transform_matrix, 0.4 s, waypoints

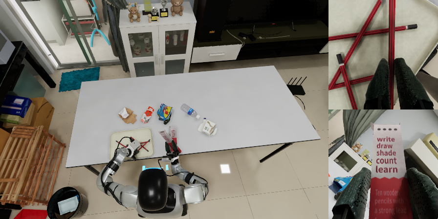R 317 -58 151, 85 22 47, -17 -73 66, 42. L 307 163 44, 38 -35 -86, -75 -66 -6, 5. Camera -101 -13 1185, 54 -2 -84, -3 -100 0
right matrix: -0.489 -0.175 0.855 0.317 0.645 -0.732 0.219 -0.058 0.587 0.658 0.471 0.151; gripper: 0.042
left matrix: 0.548 -0.748 0.376 0.307 -0.665 -0.661 -0.347 0.163 0.508 -0.060 -0.860 0.044; gripper: 0.005

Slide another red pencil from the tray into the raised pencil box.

right matrix: -0.488 -0.175 0.855 0.317 0.646 -0.731 0.220 -0.058 0.586 0.660 0.470 0.151; gripper: 0.000
left matrix: 0.120 -0.836 0.535 0.333 -0.828 -0.382 -0.411 0.154 0.548 -0.394 -0.738 0.142; gripper: 0.000
